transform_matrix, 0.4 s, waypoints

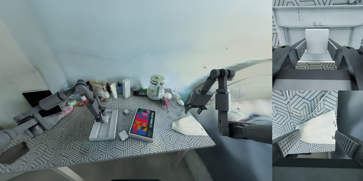R 511 -412 117, 3 0 -100, 0 -100 0, 81. L 501 247 63, 1 -18 -98, -100 -6 0, 50. Base. Camera 55 0 650, 81 0 -58, 0 -100 0
right matrix: 0.999 -0.004 0.035 0.511 -0.004 -1.000 0.003 -0.412 0.034 -0.003 -0.999 0.117; gripper: 0.081
left matrix: 0.055 -0.998 0.014 0.501 -0.983 -0.057 -0.177 0.247 0.177 -0.004 -0.984 0.063; gripper: 0.050
base: 0.000 0.000 0.000

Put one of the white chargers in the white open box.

left matrix: 0.056 -0.998 0.010 0.495 -0.982 -0.056 -0.179 0.243 0.179 0.001 -0.984 0.045; gripper: 0.040
